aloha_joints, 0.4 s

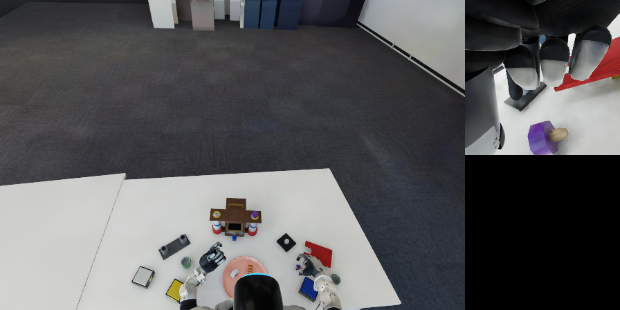R joints 22 -54 0 -1 -10 -4 9, 243 -245 53, 14 58 -80, -98 21 -2, 35, tips -14 -73 126, -14 -121 125, -1 -82 78, 13 -84 73, 29 -89 66. L joints 6 13 6 -1 -63 38 -53, 248 93 200, 10 -19 98, 81 -55 -19, 33, tips 20 67 134, 18 113 133, 20 80 82, 32 83 74, 44 86 63. Camera -127 66 1125, 68 -3 -73, -1 -100 3
[0.104, 0.224, 0.105, -0.019, -1.091, 0.668, -0.931, 0.38, 0.020, 0.067, 0.134, 0.018, 0.113, 0.133, 0.020, 0.080, 0.082, 0.032, 0.083, 0.074, 0.044, 0.086, 0.063, 0.392, -0.935, -0.004, -0.017, -0.178, -0.065, 0.154, 0.41, -0.014, -0.073, 0.126, -0.014, -0.121, 0.125, -0.001, -0.082, 0.078, 0.013, -0.084, 0.073, 0.029, -0.089, 0.066]

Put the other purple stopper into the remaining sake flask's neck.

[0.104, 0.224, 0.105, -0.019, -1.091, 0.668, -0.931, 0.43, 0.020, 0.067, 0.134, 0.018, 0.112, 0.133, 0.020, 0.080, 0.082, 0.032, 0.083, 0.074, 0.044, 0.086, 0.063, 0.407, -0.939, -0.004, -0.015, -0.185, -0.065, 0.154, 0.47, -0.014, -0.074, 0.126, -0.014, -0.121, 0.125, -0.001, -0.082, 0.078, 0.013, -0.084, 0.073, 0.029, -0.089, 0.066]
